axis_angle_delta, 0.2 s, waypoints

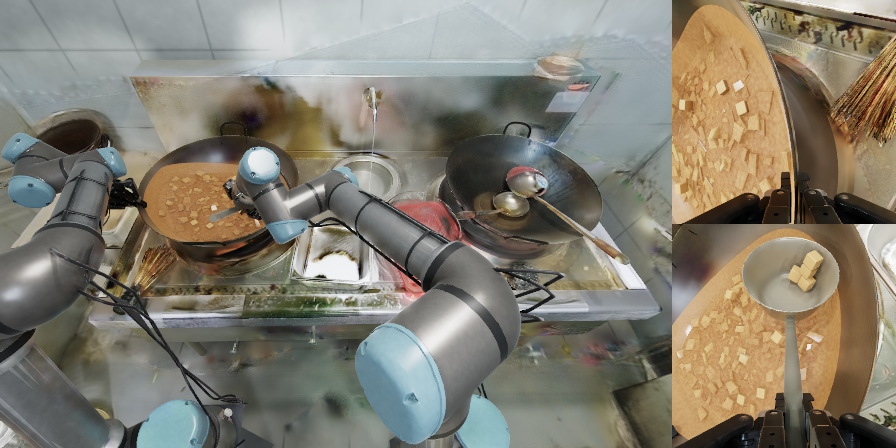R 521 245 313, 39 39 -84, -47 -69 -54, 16. L 602 591 245, 21 -44 -88, -35 80 -48, 8. Camera -75 -14 965, 63 -1 -77, -2 -100 0

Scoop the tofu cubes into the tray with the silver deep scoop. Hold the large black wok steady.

right position: 3.8 3.4 7.4; rotation: 0.22 0.15 -0.96 24.4; gripper: 0.0
left position: 0.0 0.0 0.0; rotation: -0.32 0.13 -0.94 0.2; gripper: 0.0
